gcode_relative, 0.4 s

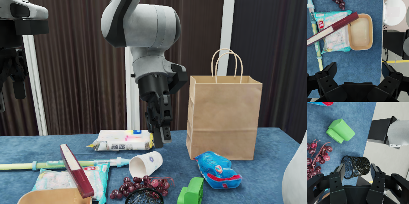R 382 -65 179, -59 -14 -80, -75 -26 60, 50. L 325 244 296, -3 -1 -100, -100 -1 3, 85. Camera -186 -27 462, 95 -3 -32, -3 -100 0

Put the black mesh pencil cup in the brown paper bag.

T1 G91 G1 X-23.1 Y22.0 Z-24.0 A-1.8 B2.1 C-6.0 S50.4
